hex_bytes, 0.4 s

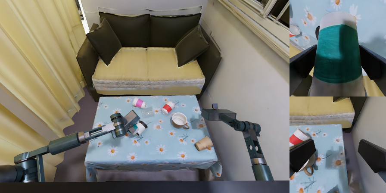R 413 729 504, 0 66 75, 100 2 -1, 80. L -80 771 404, 14 93 33, -75 32 -58, 67. Base. Camera 908, 0 77 64, 100 -1 0

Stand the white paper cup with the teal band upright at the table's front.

800800800800800800001A187837B999A5E3BD03068038007FD
